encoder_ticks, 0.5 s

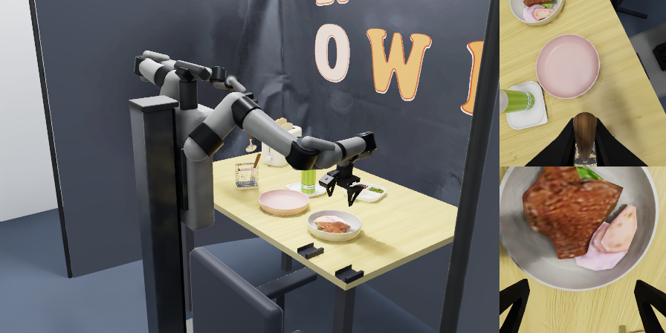R joints -39 54 -27 -87 -46 -87 -65, 470 -279 121, -1 8 -100, -11 99 8, 89. L joints -79 87 -69 -124 32 -4 -69, 377 144 308, -5 -56 -83, -93 33 -17, 15. Torso joints 560. Base. Camera -733 -1448 843, 54 77 -34, 82 -57 0
1600,2667,1739,1053,1526,1063,1311,89,1152,3035,1262,641,2416,2002,1264,15,560,0,0,2048

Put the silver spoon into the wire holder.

1600,2667,1739,1053,1526,1063,1311,89,1198,3058,1250,691,2445,1957,1274,0,560,0,0,2048
